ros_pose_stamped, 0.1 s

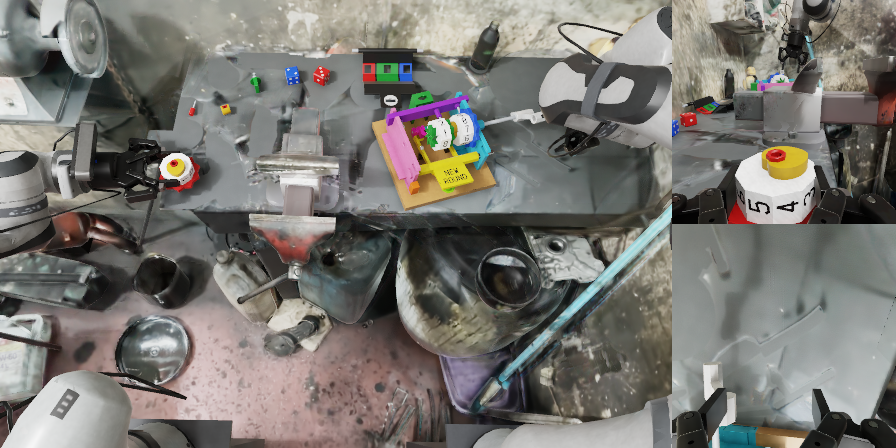R 623 -438 121, 19 2 -98, -95 -26 -19, 73. L 558 332 62, 11 -99 -10, -99 -11 0, 63. Camera 72 -2 922, 39 0 -92, 2 -100 1
right_pose: {position: {x: 0.6226, y: -0.4381, z: 0.1212}, orientation: {x: -0.792, y: 0.603, z: -0.069, w: 0.066}}
right_gripper: {position: 0.0726}
left_pose: {position: {x: 0.5577, y: 0.3320, z: 0.0617}, orientation: {x: 0.551, y: -0.496, z: 0.501, w: 0.447}}
left_gripper: {position: 0.0629}

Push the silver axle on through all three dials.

right_pose: {position: {x: 0.6234, y: -0.4319, z: 0.0869}, orientation: {x: -0.797, y: 0.597, z: -0.060, w: 0.069}}
right_gripper: {position: 0.0724}
left_pose: {position: {x: 0.5578, y: 0.3320, z: 0.0616}, orientation: {x: 0.552, y: -0.496, z: 0.501, w: 0.446}}
left_gripper: {position: 0.0223}
